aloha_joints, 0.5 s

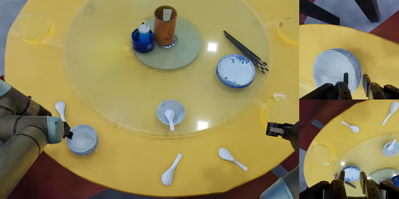R joints 45 -127 111 -96 -69 -41, 380 -302 421, 50 2 -87, -3 100 0, 30. L joints 101 -91 132 -126 -115 12, 359 338 87, 0 -42 -91, 0 91 -42, 29. Camera 84 -37 1003, 47 10 -88, 21 -98 0
[1.756, -1.591, 2.298, -2.207, -2.009, 0.211, 0.34, 0.794, -2.218, 1.932, -1.678, -1.211, -0.716, 0.35]

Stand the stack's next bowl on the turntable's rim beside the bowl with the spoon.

[1.756, -1.591, 2.298, -2.207, -2.009, 0.211, 0.00, 0.794, -2.218, 1.932, -1.678, -1.211, -0.716, 0.34]
